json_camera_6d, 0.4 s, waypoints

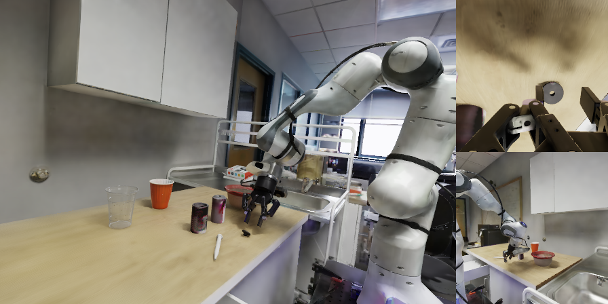R 86 239 753, -37 82 -44, 83 9 -54, 46. Camera 464, 9 -99 -6
{"arm": {"position": [0.086, 0.239, 0.753], "rotation": [0.405, 0.570, 0.715, 0.835, 0.088, -0.543], "gripper": 0.046}}

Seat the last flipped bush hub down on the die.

{"arm": {"position": [0.079, 0.230, 0.750], "rotation": [0.395, 0.581, 0.712, 0.828, 0.109, -0.549], "gripper": 0.046}}
